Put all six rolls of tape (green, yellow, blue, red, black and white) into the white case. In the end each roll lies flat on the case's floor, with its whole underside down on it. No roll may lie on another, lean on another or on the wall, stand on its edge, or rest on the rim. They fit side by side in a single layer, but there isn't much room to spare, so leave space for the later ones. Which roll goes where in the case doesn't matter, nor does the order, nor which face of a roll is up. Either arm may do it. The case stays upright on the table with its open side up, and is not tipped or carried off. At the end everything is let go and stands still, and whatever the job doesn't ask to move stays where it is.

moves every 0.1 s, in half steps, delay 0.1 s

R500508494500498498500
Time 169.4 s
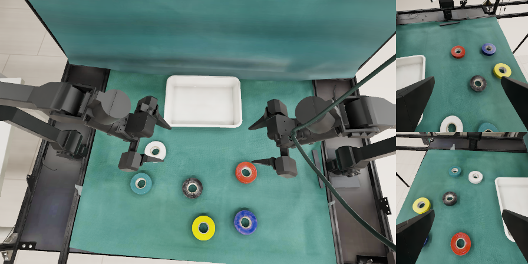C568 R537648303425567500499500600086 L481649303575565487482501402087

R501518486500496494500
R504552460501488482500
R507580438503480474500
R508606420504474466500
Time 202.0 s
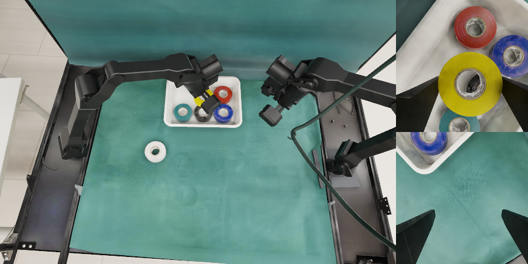C568 R567687349486598512567500575085 L508700372526594522562501421071

L502498542500488500490
L501498514
hold
hold
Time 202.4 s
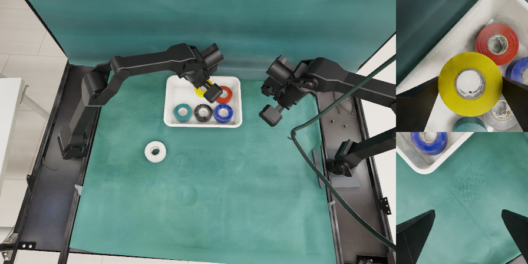C568 R567687349486598512567500575085 L508700379524594523568501427071

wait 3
L502520500
L502542502
L504552502
L502554502
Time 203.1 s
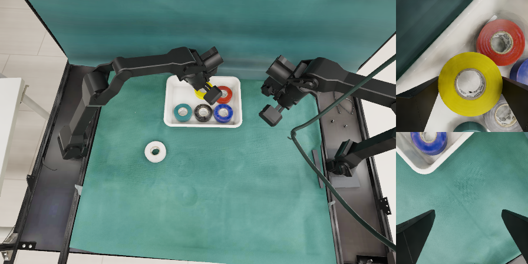C568 R567687349486598512567500574085 L508705379524594523568501427071

L502538502
L500526500
L502510500500500500517
L502504500500500500517
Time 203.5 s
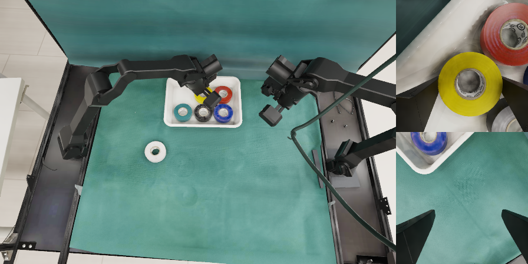C568 R567687349486598512567500574085 L508712380524594524568501427071

L500502500500500500516
hold
hold
hold
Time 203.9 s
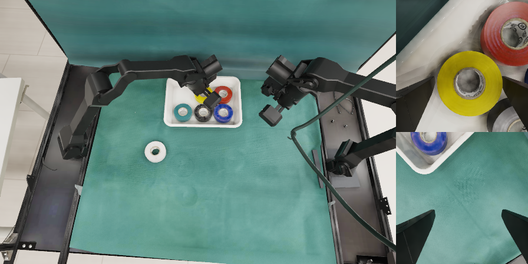C568 R567687349486598512567500574085 L508713380524594523568501427085

hold
L500486500
L498472500
L485456479
L470446461498500502500
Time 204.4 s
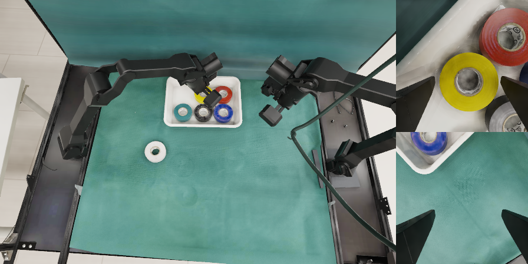C568 R567687349486598512567500574085 L508709379524594524568501427085

L446458426496502504500
L429474403494502506500
L421494388492502508500
L419502390492502506500
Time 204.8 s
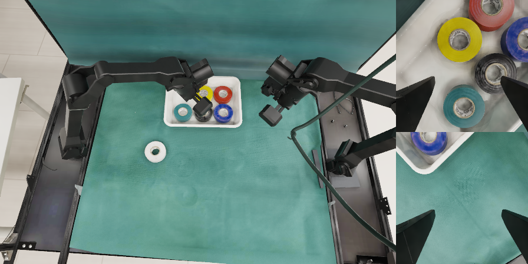C568 R567687349486598512567500574085 L497701364521595521567501426085

L417506388492502506500
L419506388492504506500
L419504388494504506500
L419506388494502506500
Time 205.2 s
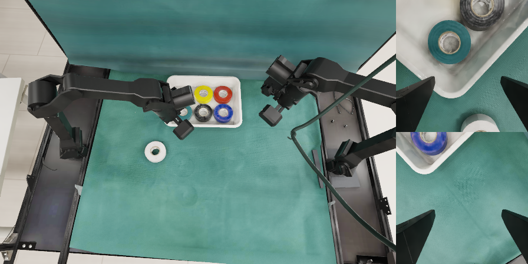C568 R567687349486598512567500574085 L481701342518597516566501425085

L423518396492502508500
L429530405492502506500
L453526440
L474520467
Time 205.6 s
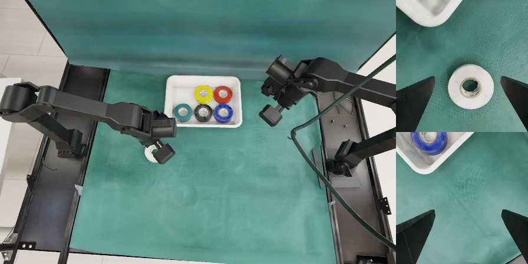C568 R567687349486598512567500574085 L466704322513598512565501424085

L492508490
L498502496
hold
hold
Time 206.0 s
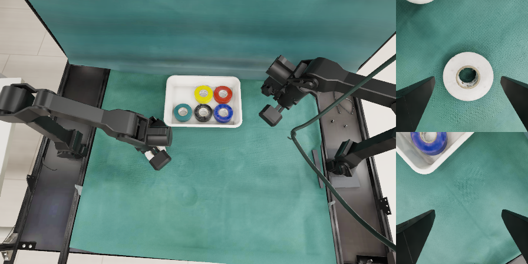C568 R567687349486598512567500574085 L464706319514598512564500423085

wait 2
L500520498
L500540498500500502500
L500542500
L502534500
L500520500500500500460
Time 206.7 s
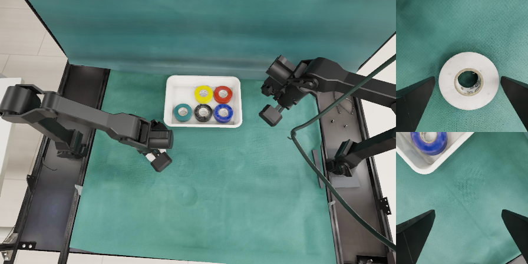C568 R567687349486598512567500574085 L464712319513598512565501424085

L500508500500500500460
L500502500500500500460
L498502500500500502460
L498480500500500502460
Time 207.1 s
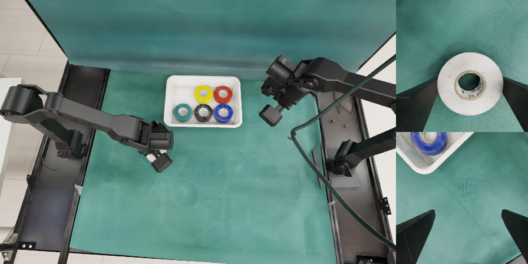C568 R567687349486598512567500574085 L464713319513598512565500424072

L498458502500500500460
L511430525
L516418547
L536438588500502500490
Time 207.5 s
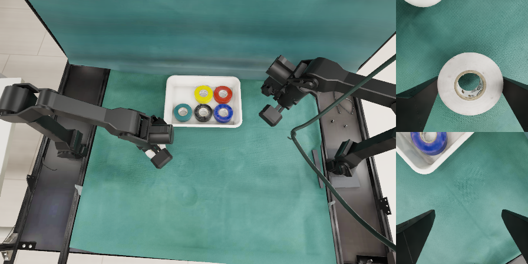C568 R567687349486598512567500574085 L465704322513598512565501424072

L546468616
L554488636502504500490
L554496636
L555502638500504500490
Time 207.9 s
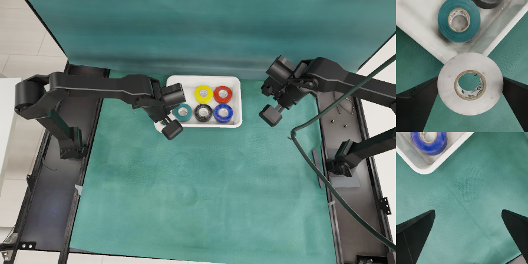C568 R567687349486598512567500574085 L474698345512599512564501423072

L557504637500504500490
L552504628502504500490
L546504616
L532500577
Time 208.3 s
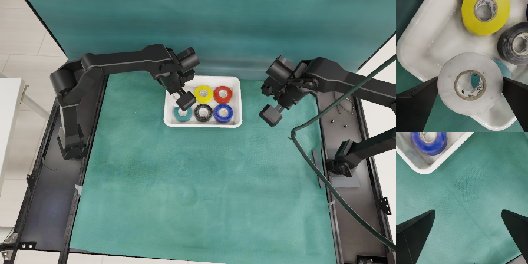C568 R567687349486598512567500574085 L485699372512599512562501421072

L518500541
L507500514
L502502504
hold
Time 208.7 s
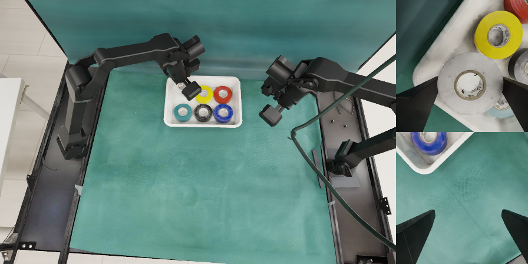C568 R567687349486598512567500574085 L488700380512599511562501422072

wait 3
L502522500500502498490
L504542500
L504554498
L502552498
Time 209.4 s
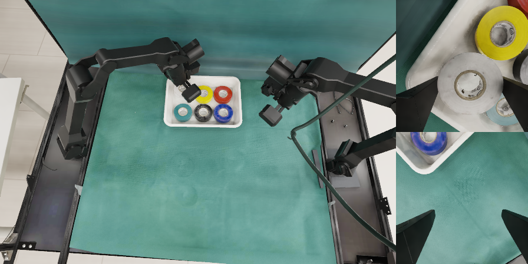C568 R567687349486598512567500574085 L489705380513598511561501421072

L500538500
L502526500
L502512502500500500515
L500506500500500500515
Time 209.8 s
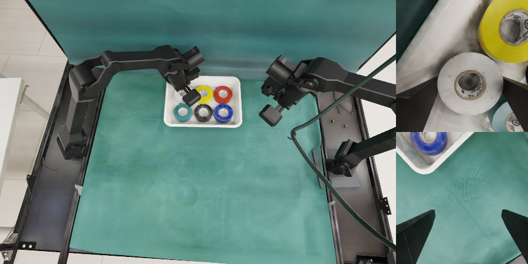C568 R567687349486598512567500574085 L489712380513598511561501421072

L500500498500500500515
hold
hold
hold
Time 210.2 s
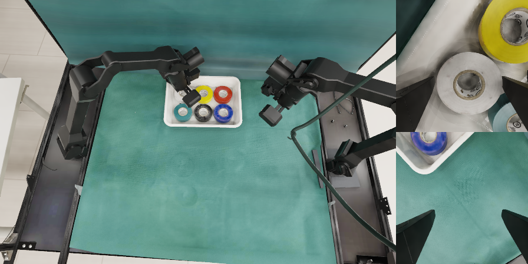C568 R567686349486598512567500574085 L489713380513598511561501421086

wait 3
L500484500
L498468500
L479440487
L461420476
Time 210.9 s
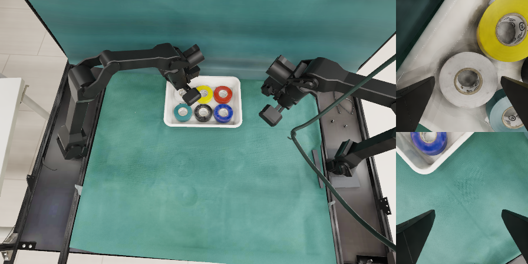C568 R567686349486598512567500574085 L488708379513599511561501421086

L438412461
L426414451
L444434463
L467452478
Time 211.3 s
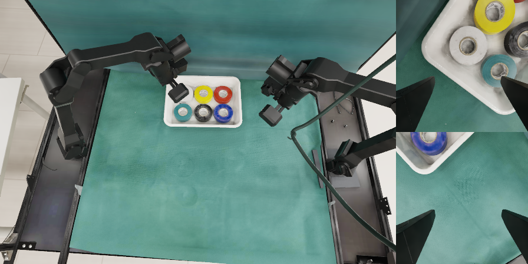C568 R567686349486598512567500574085 L477691372514598511561501421086

L486478491
L494494498
hold
hold
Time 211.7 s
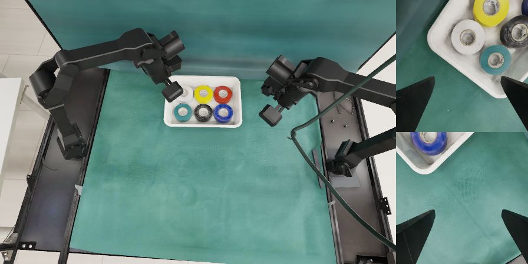C568 R567686349486598512567500574085 L474686370514598511561501421086

hold
hold
hold
hold
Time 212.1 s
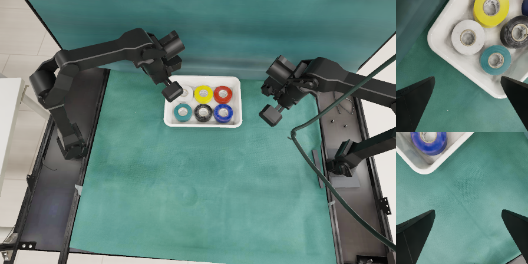C568 R567686349486598512567500574085 L474686370514598511561501421086

hold
hold
hold
hold
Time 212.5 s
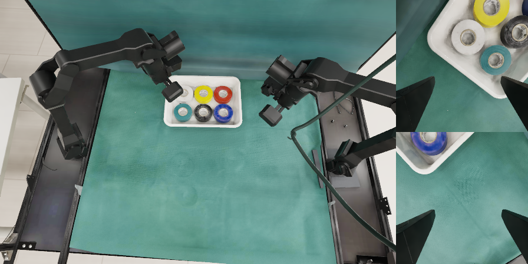C568 R567686349486598512567500574085 L474686370514598511561501421086

hold
hold
hold
hold
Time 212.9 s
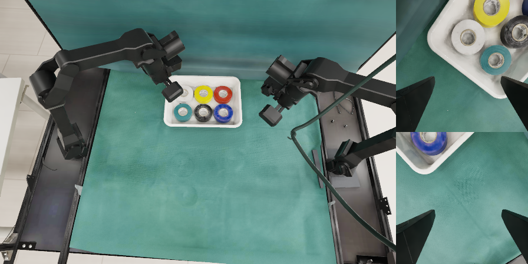C568 R567686349486598512567500574085 L474686370513598511561501421086

done
